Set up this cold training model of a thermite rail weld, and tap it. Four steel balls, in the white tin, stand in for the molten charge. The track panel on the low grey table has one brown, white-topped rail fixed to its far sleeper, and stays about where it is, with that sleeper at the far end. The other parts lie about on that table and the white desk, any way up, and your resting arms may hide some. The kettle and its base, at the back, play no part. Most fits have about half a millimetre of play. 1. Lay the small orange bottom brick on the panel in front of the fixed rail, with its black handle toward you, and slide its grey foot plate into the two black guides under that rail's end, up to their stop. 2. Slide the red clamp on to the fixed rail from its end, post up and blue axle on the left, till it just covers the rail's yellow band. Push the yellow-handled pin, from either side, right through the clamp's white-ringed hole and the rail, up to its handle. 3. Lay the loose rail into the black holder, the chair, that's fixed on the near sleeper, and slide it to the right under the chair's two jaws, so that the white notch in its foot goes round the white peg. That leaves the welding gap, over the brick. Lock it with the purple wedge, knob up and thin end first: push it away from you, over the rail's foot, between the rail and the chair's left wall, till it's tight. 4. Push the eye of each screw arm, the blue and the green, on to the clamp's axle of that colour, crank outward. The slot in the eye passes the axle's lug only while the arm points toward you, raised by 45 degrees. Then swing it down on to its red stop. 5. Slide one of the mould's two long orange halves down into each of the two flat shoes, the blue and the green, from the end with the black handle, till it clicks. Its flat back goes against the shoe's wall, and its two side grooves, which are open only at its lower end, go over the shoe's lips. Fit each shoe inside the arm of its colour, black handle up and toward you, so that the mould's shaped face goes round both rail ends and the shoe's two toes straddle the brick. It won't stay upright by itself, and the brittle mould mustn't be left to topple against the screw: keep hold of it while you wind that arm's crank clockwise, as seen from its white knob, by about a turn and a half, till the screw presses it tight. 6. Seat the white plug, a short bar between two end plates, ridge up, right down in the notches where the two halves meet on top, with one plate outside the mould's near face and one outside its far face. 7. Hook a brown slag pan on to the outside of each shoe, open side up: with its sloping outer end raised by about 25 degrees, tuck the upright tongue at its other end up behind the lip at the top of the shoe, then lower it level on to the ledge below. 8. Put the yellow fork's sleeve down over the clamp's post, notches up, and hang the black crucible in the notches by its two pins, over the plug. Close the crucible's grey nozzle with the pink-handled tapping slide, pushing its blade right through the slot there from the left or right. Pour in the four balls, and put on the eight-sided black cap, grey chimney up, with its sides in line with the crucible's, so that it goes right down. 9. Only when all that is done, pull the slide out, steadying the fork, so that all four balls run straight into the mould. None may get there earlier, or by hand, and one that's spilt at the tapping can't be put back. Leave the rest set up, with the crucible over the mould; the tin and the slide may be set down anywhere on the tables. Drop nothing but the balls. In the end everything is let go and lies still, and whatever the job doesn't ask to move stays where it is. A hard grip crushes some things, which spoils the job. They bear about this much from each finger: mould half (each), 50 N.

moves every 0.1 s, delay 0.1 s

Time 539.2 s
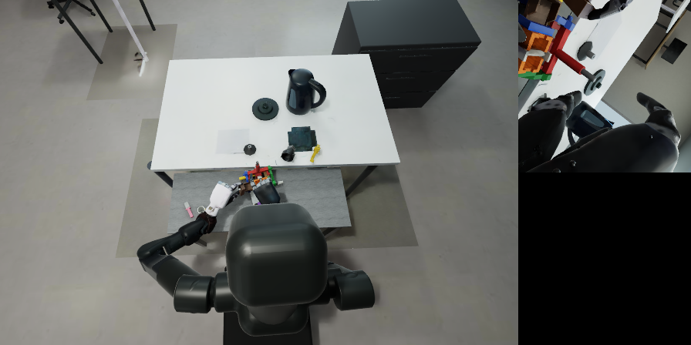C567 R490731339475542587441422521059e554764256 L472752339563551559527415545039e394740265

L514488505497491480490
L515489505497491481490
L514487507498491482490e541531484
L515486507498492481490e546531482
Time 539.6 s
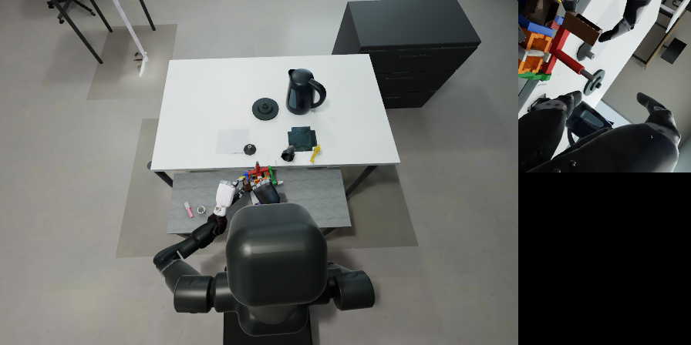C567 R490731339475542587442422521059e554764256 L477747343566536566500412548039e406752261

L514488506497492480490
L514489505497492481490
L509493504498494488490
L507495504498495490490e536515485
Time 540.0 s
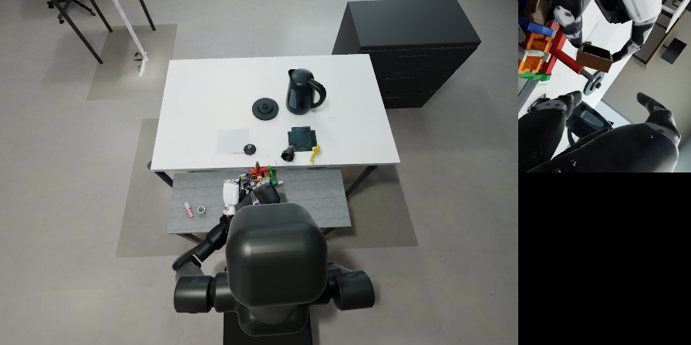C567 R490731339475542587442422521059e554764256 L482741345566522572475416548039e422761257

L506495504499495489490e540515483
L506496503498495488490
L506498502498497492490
L504497502498496493490
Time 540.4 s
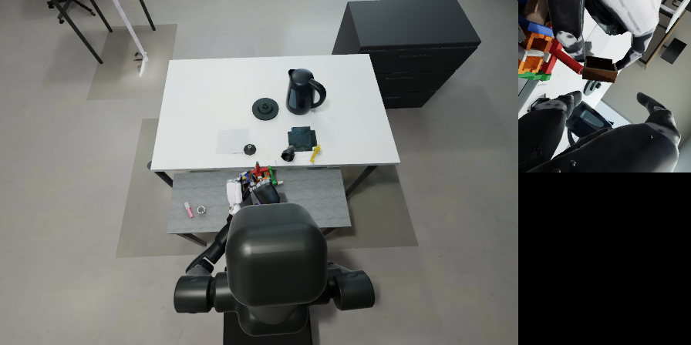C567 R490731339475542587442422521059e554764256 L484739347564514575462421547039e434765254

L503497503498495492490e533507488
L505496503498496490490e539507486
L505498502498496489490
L503500501498497494490
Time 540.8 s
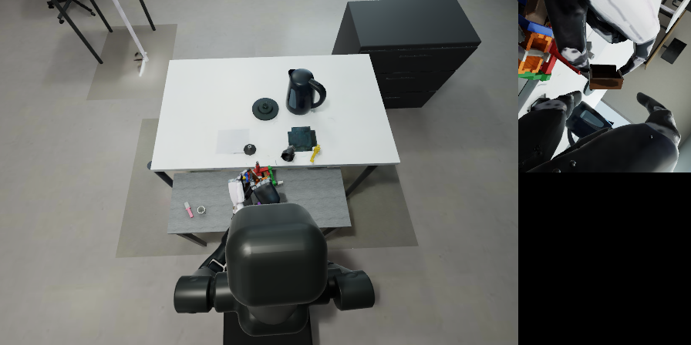C567 R490731339475542587442422521059e554764256 L485737348561508579451426546039e443767252

L502501500
hold
hold
hold
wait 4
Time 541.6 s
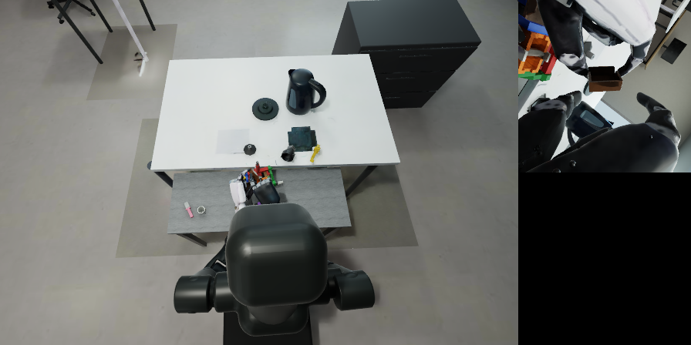C567 R490731339475542587442422521059e554764257 L486737348560507580448428546039e447767251

R500501505500500501500
R499502510
R500502510499501501500
R499502508
R498502507
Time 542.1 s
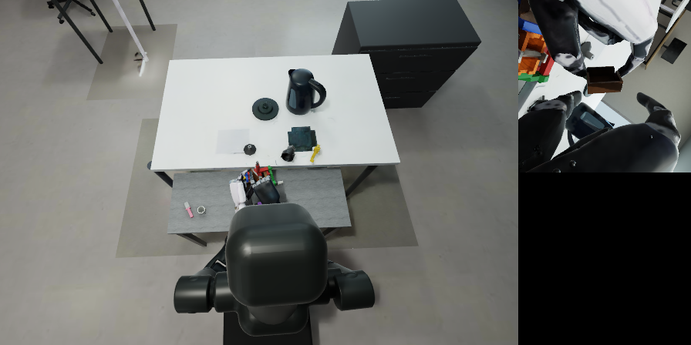C567 R490732342474542587443421521059e554764258 L486737348560507580448428546039e448767251

R498504508
R499503508
R499503507
R499502505
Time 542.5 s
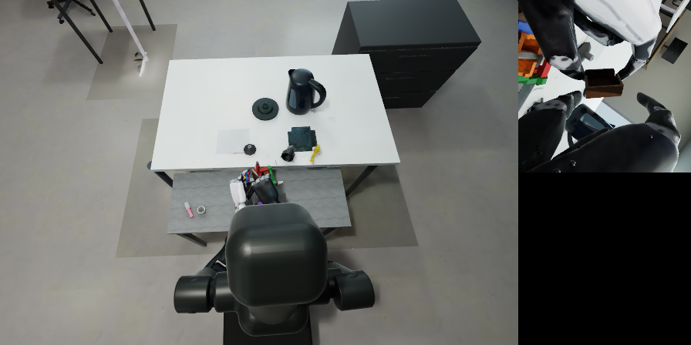C567 R489733344474542587443421522059e553763259 L486737348560507580448428546039e448767251

R500501502
R501500501500500500460
R501500501500500500460
R501500500501500500460
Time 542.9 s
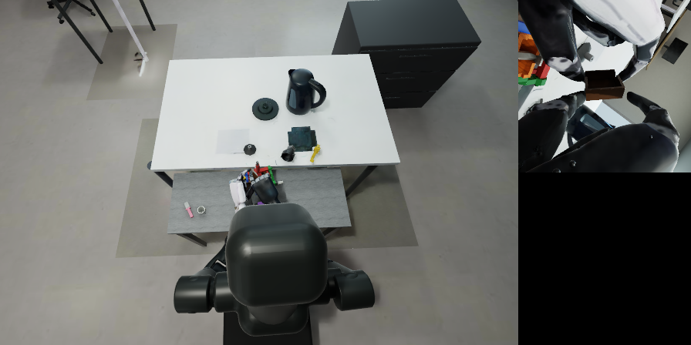C567 R489733345474542587443421522040e553763260 L485737348560507580447428546039e448767251

R501500500500500500467
R501499500500500500467
R500500500500500500467
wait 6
L500500500500500500538
L500501499500500500538
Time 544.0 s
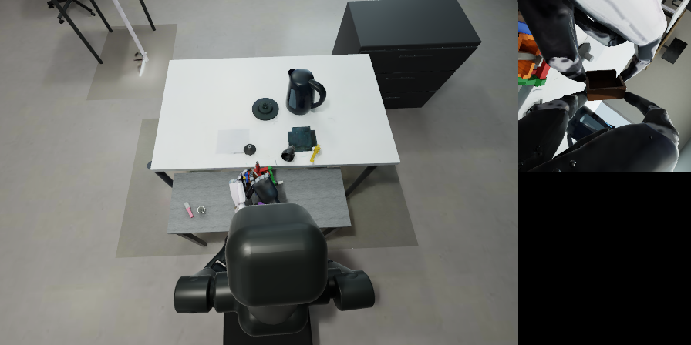C567 R489733345474542587443421522038e553763260 L485737348560507580447428545039e448767251

L500501499500500500526
L500500500500500500506e506501496
Le506501496
hold
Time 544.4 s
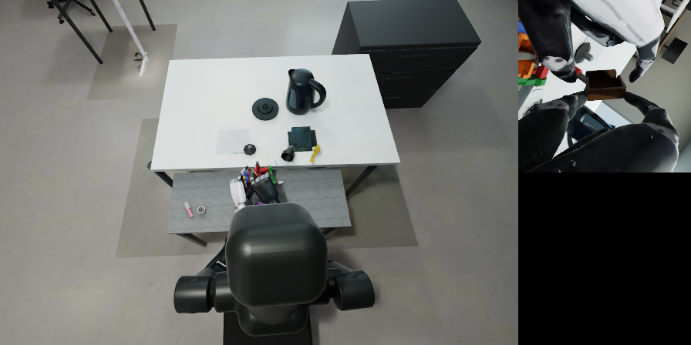C567 R489733345474542587443421522038e553763260 L486737348560508580448428546065e448767250

L498500497
L496499494
L493499491
L492498490e504502483
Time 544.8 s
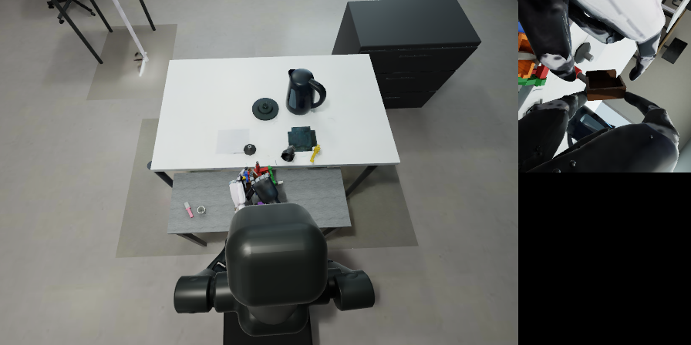C567 R489733345474542587443421522038e553763260 L485737347560507580447429546065e449767248

L493500493e507502485
L492501494
L495499493
L495498493
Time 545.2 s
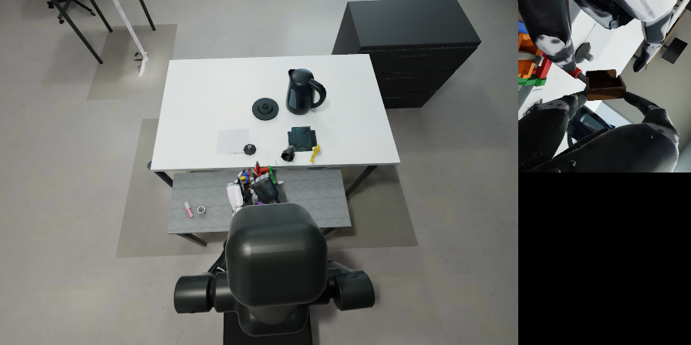C567 R489733345474542587443421522038e553763260 L483738344560508580447429546065e449768244

L494498493
L494498493e506501488
L494499494e507500487
L494501497
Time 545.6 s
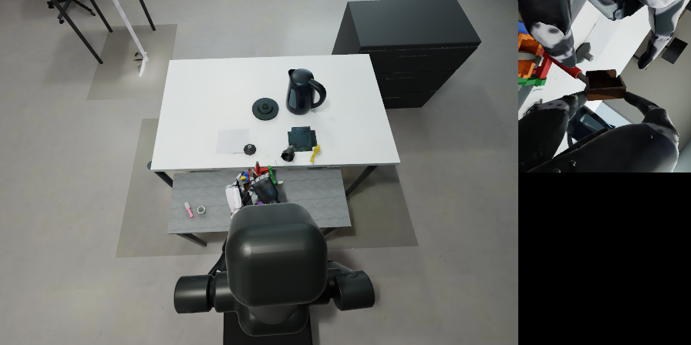C567 R489733345474542587443421522038e553763260 L481737342560508579448428546065e449768241

L498499498
hold
hold
hold
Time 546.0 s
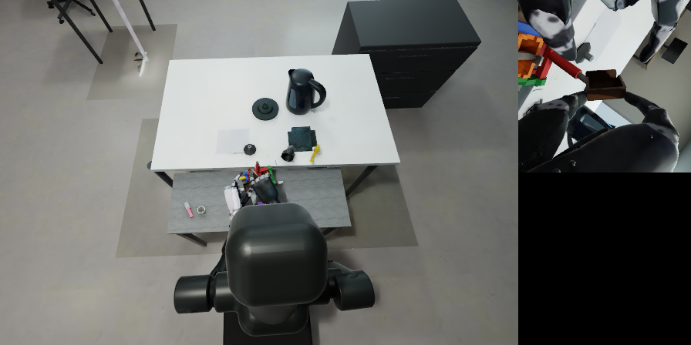C567 R489733345474542587443421522038e553763260 L480737341560508580447429546065e450768239

hold
hold
hold
hold
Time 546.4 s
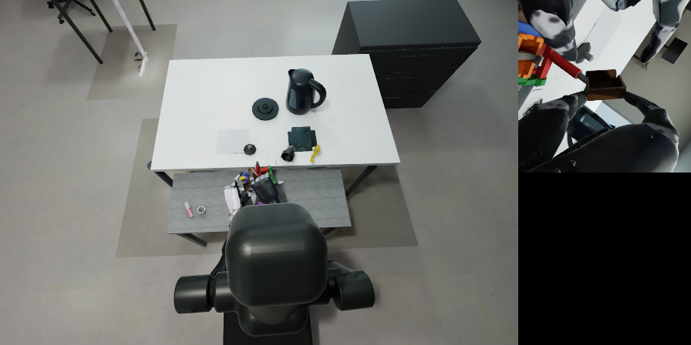C567 R489733345474542587443421522038e553763260 L480737341560508580448428546065e450768239

hold
R511503503493500502490 L491498501497499498500
R521506506487501504490 L482497501494499497500
R526506507486501504490 L470496499492498496500
R524505505486500504490 L463497496490498495500e498500484
R517502503491500502490 L468499496493498497500e503500484
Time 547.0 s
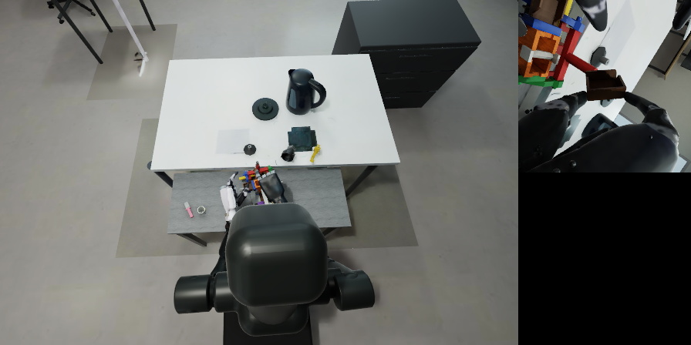C567 R495736347471556578448423536038e555763261 L474735341561511579444435552065e450768237

R514501504492500503490 L466501495494498496482
R512503504490499504490 L465504493493499494482
R512503504490499504490 L463503492494498495492e497499485
R513502505491500504490 L460505492495498496500e498499485
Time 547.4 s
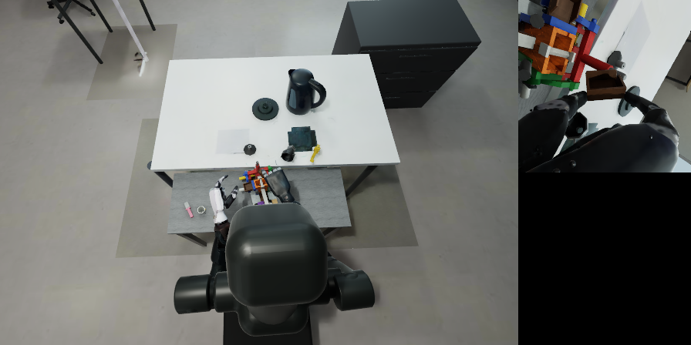C567 R500738348468565568451427547038e557762263 L462735338561514578440444557053e449768231

R511503505490500505490 L459504492495498494500
R510503505491500505490 L462503492496498494500
R510502505491500505490 L462501492497498495500
R510503505490500506490 L461501491497498495500e491498491
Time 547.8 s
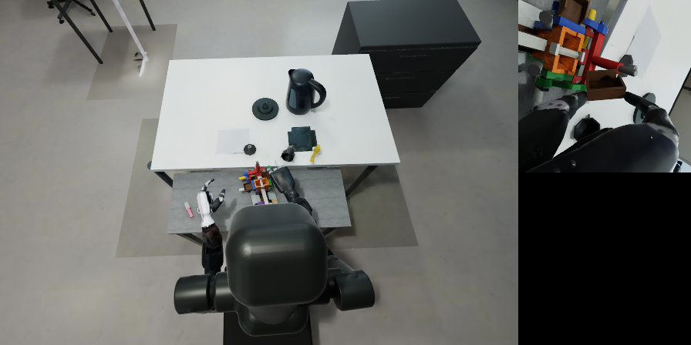C567 R503740350462572558455431557038e558762266 L448736335562511578434453559053e446767227

R509502506491500505490 L463500491497499495500e493498492
R509503506491500505490 L462498490499499495500
R508504506490500506490 L461497489500500495500
R509504506490501506490 L463498488500501497500
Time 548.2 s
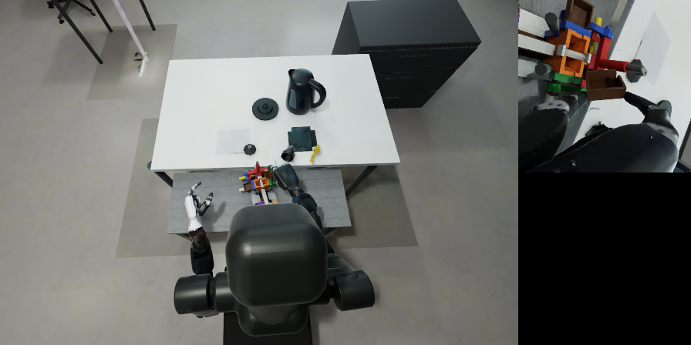C567 R506741351456577547459436566038e559761268 L435736331563507577430461560053e442766223

R508505505490501506490 L463500488501502498500
R508505505490500506490 L462502487502503499500
R507505504490500506490 L463504488501503500500
R510506505489501507490 L463504487502502500500
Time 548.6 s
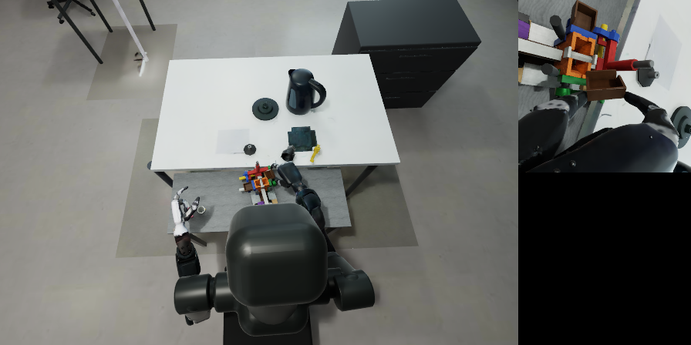C567 R509743352449579535464444574038e559760271 L422734325567501575431461562053e433764219

R511508504487501509490 L462504487503502500500
R509506504491501505490 L473505492
R510507503491501505490e493499503 L478504494500500501500
R510509501487501509490e491499503 L481500493502501500500
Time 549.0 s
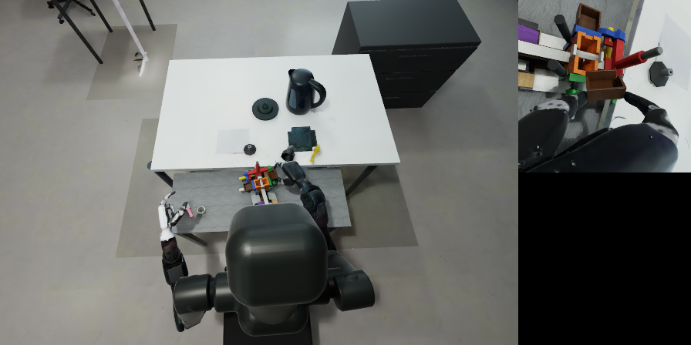C567 R512746353443579524469453583038e560759273 L411735320568498573433459562053e425761215

R512513502485502511490 L486501496
R512515501485502511490 L492503499
R514518502485503510490 L498501500
R515520503485503510490 Le504502503
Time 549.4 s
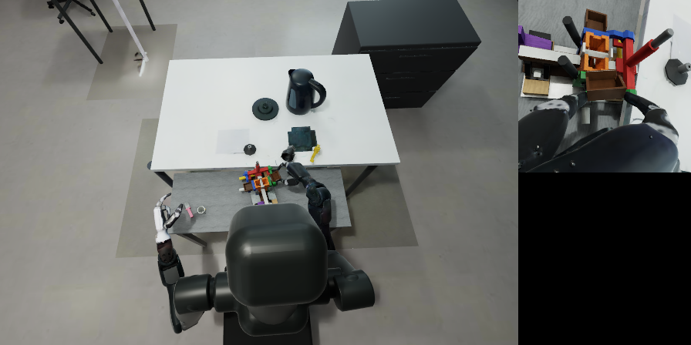C567 R516750354433574509476467591038e559759274 L407735319569497573433458561053e423760214

R513520504485503510490 Le505503503
R512519505487504509490 L498500501
R507513504491503506490e494499503
R503512503492502505490e492499503
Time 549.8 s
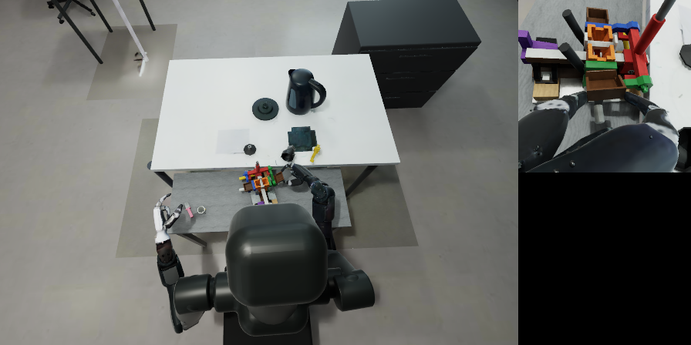C567 R520757355425566500482480596038e559759274 L407734318569497572434457562053e424760214

R499510504493502506490
R497509503494501506490
R497506502496501505490
R497504501498501502490
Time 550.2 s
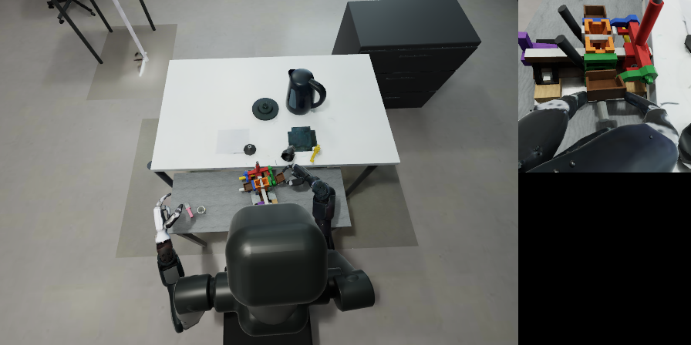C567 R522761356421561495486489598038e557758275 L407735319569497572434458562053e424760215

R493503499
R491503498
R492503498 Le505503503
R494502499 Le505503503
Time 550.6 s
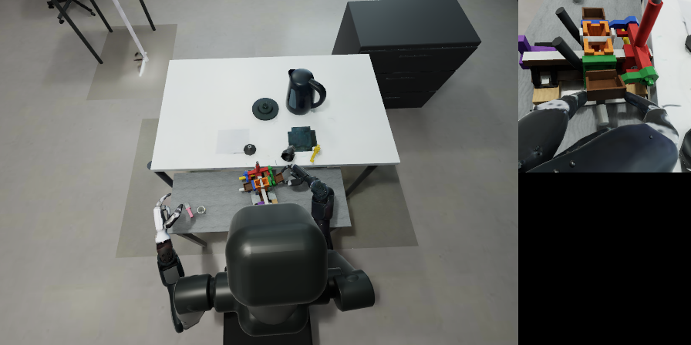C567 R520762356420560495487490599038e556758275 L407735319569497572434458562053e424761215

R498502500
R500501500
hold
R499504500
R499506500499500499490
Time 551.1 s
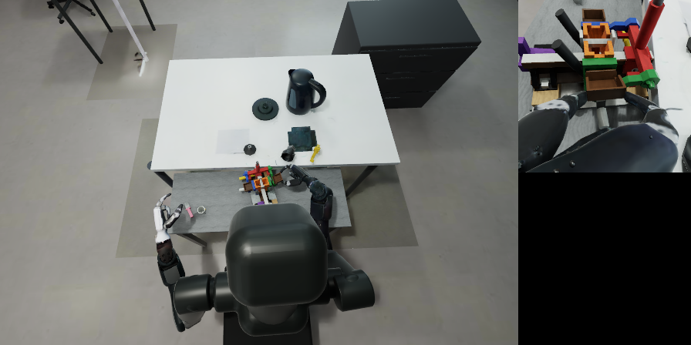C567 R519762356420560495486490599038e555758274 L407735319569497572434458562053e425761215

R497507500
R497506501498499499490
R496507500
R496507499
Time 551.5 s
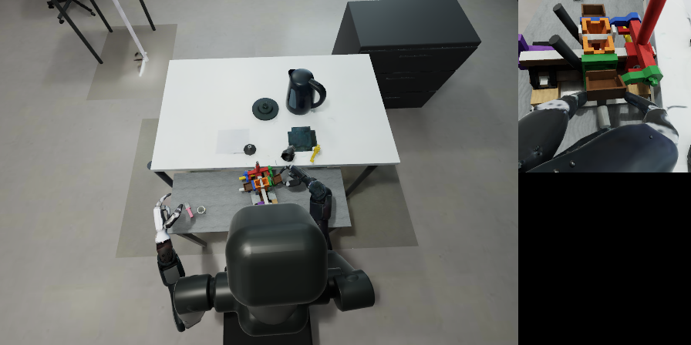C567 R519765356421561494487492599038e555758274 L407735319569497572434458562053e425761215

R496505498e491501498
R498503499e492500499
R497501499
R498501499
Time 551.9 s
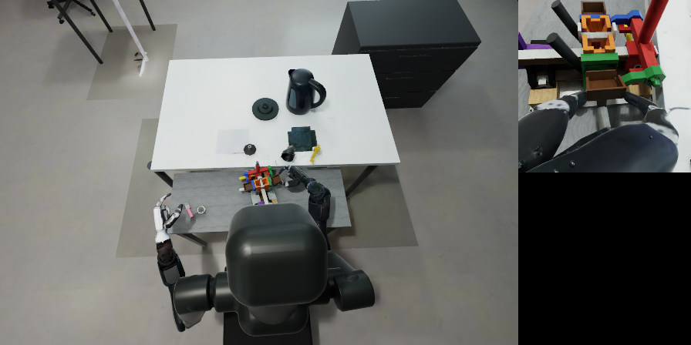C567 R518766356421561494486492599038e553759274 L407735319569497572434458562053e426761215

hold
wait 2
R498500499
R497499498
R496499499
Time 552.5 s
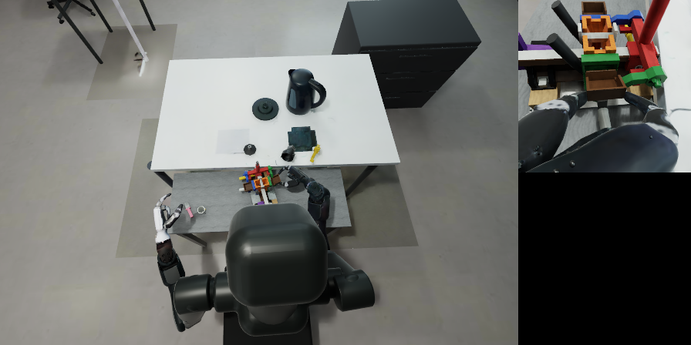C567 R517766356421561494486492599038e553759274 L407735319569497572434458562053e426761215

R496499499
R497499500500501500490
R497499500
R497499499
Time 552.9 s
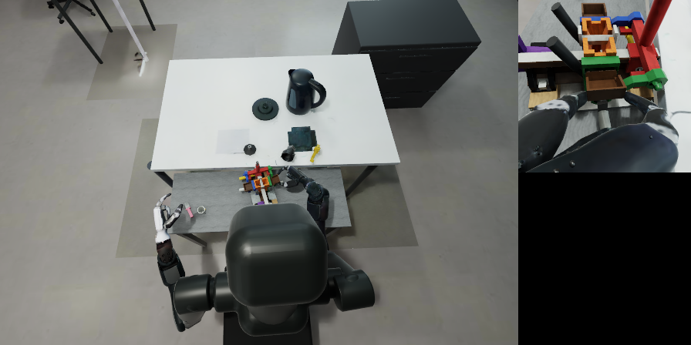C567 R516766356421561494486492599038e552759274 L407735319569497572434458562053e426761215

hold
hold
hold
hold
R498499500
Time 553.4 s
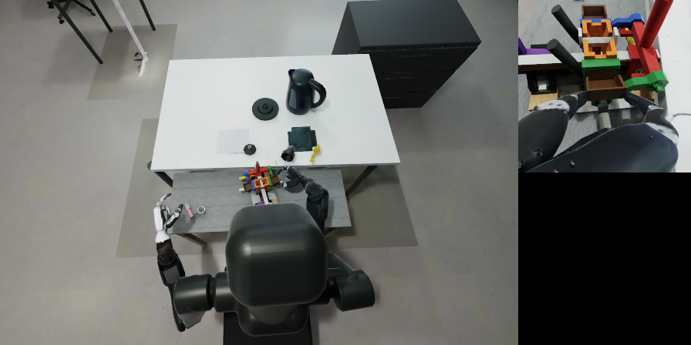C567 R516766355421561494487492599038e551759273 L407735319569497572434458562053e426761215

R497497500500499499490
R496496500
R497495500
R498495500
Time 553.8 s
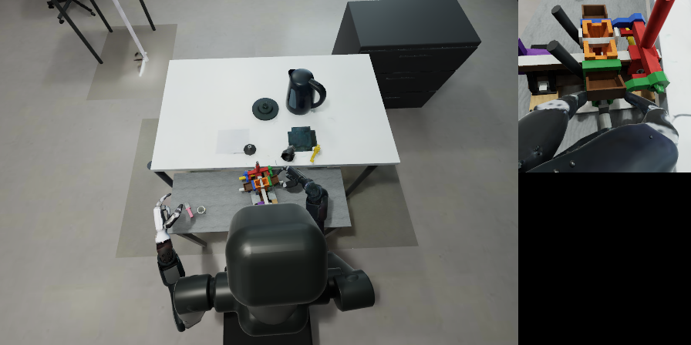C567 R515766355422562494487493599038e551759273 L407735319569497572434458562053e426761215

R497494500500500502490
R497494500
R498495500500500502490
R498496500
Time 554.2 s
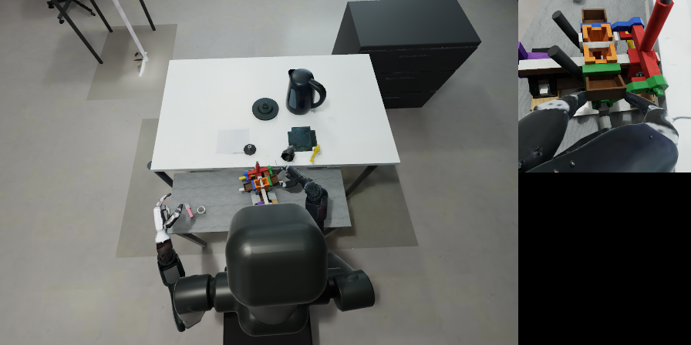C567 R515764355421561494487493599038e550759274 L407735319569497572434458562053e426761215

R498497500
R498497500
R498498500
R499498500
hold
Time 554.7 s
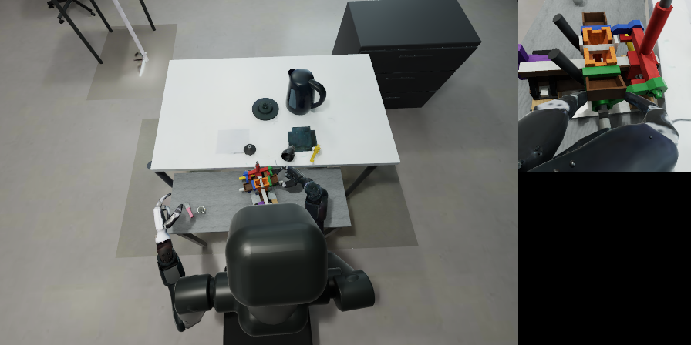C567 R515764355421561494487493599038e550759274 L407735319569497572434458562053e426761215

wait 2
R500502500499500504490
R501505500499500508490
R501505500499501510490
R501505500498501509490
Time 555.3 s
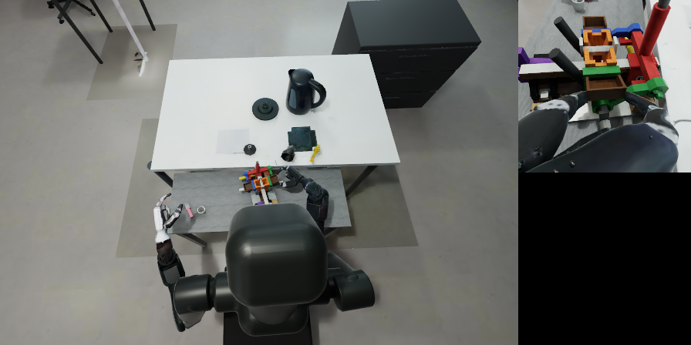C567 R515764355416554493487494599038e550759273 L407735319569497572434458562053e426761215

R501505500498500509490
R501505500498500509490
R501506500498501509490
R501506500498501509490
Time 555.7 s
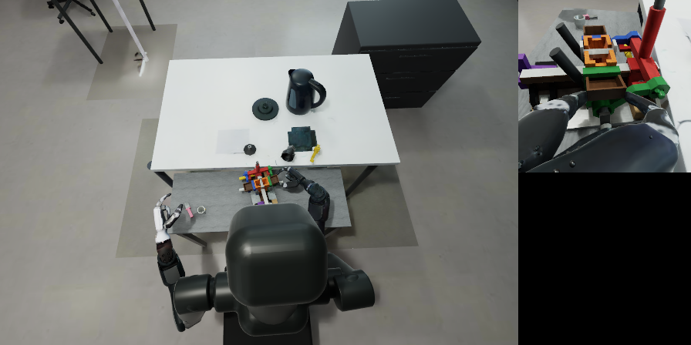C567 R515766355410543491488496599038e550759273 L407735319569497572434458562053e426761215

R501506500498500509490e506501498
R501506500498500509490e507501498
R501505500498500508490
R500504501498500508490
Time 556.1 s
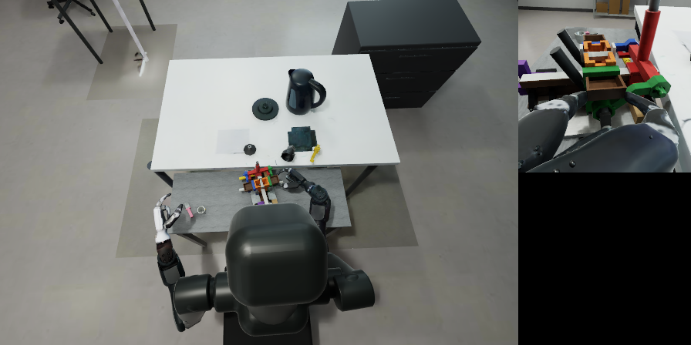C567 R515767355405530491489497599038e551759272 L407735319569497572434458562053e426761215

R500504501498500509490
R500505501499500509490
R499503501499500505490
R499502501
